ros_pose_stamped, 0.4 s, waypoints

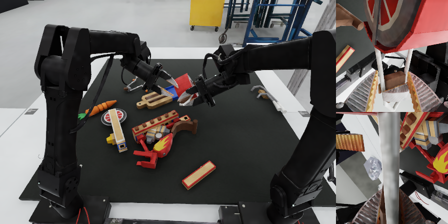R 283 -29 201, -9 87 -48, -42 -47 -77, 13. L 343 12 207, -26 -85 -45, 31 -51 80, 30. Camera -195 -3 566, 75 4 -66, 4 -100 -1
right_pose: {position: {x: 0.2829, y: -0.0294, z: 0.2006}, orientation: {x: -0.845, y: 0.165, z: 0.148, w: 0.486}}
right_gripper: {position: 0.0125}
left_pose: {position: {x: 0.3434, y: 0.0122, z: 0.2066}, orientation: {x: 0.848, y: 0.069, z: -0.195, w: 0.488}}
left_gripper: {position: 0.0299}

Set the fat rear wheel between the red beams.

right_pose: {position: {x: 0.2847, y: -0.0296, z: 0.2024}, orientation: {x: -0.844, y: 0.165, z: 0.147, w: 0.488}}
right_gripper: {position: 0.0000}
left_pose: {position: {x: 0.3417, y: 0.0358, z: 0.2042}, orientation: {x: 0.851, y: 0.090, z: -0.218, w: 0.469}}
left_gripper: {position: 0.0298}
